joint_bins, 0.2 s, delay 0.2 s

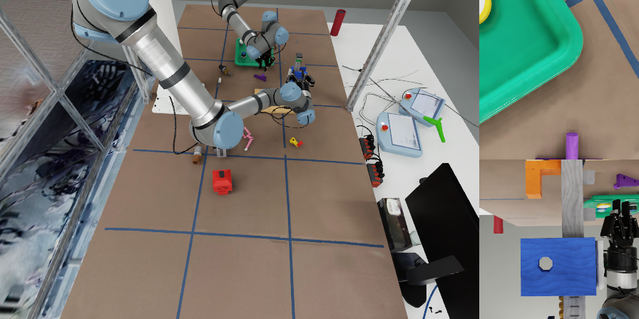R joints 49 -45 64 -142 236 38, 643 -37 245, -4 100 0, -100 -4 -1, 43. L joints -40 -146 -64 80 -242 58, 482 243 67, -1 -1 -100, 86 -51 0, 35. Camera 410 -1103 1005, -3 57 -82, 100 6 1

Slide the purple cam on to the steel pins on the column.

128 128 128 128 128 128 125 130 127 134 122 127 127 102
